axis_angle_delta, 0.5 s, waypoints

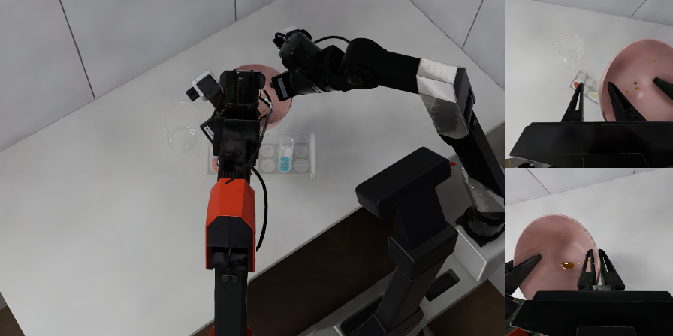R 414 -63 211, 65 18 -74, 3 -98 -22, 8. L 403 71 215, 64 -16 -75, 1 -98 21, 36. Camera -240 446 1393, 39 -27 -88, -57 -82 0

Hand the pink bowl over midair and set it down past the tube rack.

right position: -0.3 -2.2 -0.2; rotation: -0.63 0.67 -0.39 0.4; gripper: 0.0
left position: -4.8 1.9 5.5; rotation: -0.02 -0.67 -0.74 0.2; gripper: 3.7
